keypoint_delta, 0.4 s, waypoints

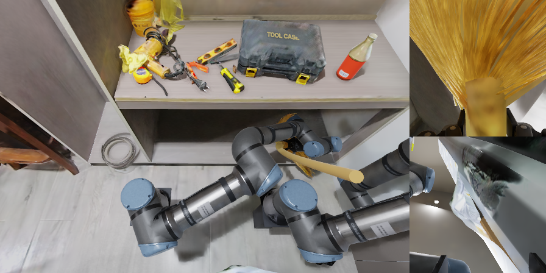R 397 915 19, -85 -29 -45, 34 34 -87, 88. L 427 1111 576, -58 72 37, 10 51 -85, 45. Camera 622, -1 87 50, 100 1 0

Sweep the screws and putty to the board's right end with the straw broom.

R500500500499500500500500500 L478490490495481532502522464
